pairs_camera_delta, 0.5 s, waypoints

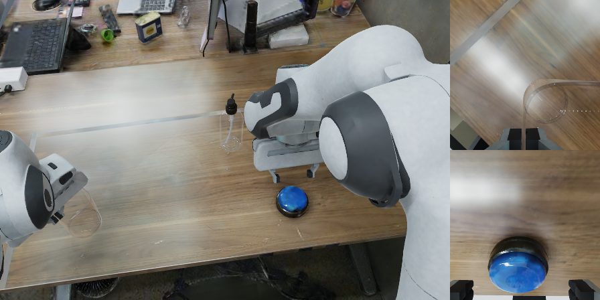R 177 67 938, 8 90 43, 99 -13 10, 77. L -384 152 823, 0 58 82, 59 -66 46, 3. Camera 880, 0 -58 -82

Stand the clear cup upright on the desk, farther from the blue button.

R: position x=-7 y=+9 z=+6 rotation rx=-0.4 ry=-2.1 rz=-3.7 grip=+1 | L: position x=+0 y=+0 z=+0 grip=-3
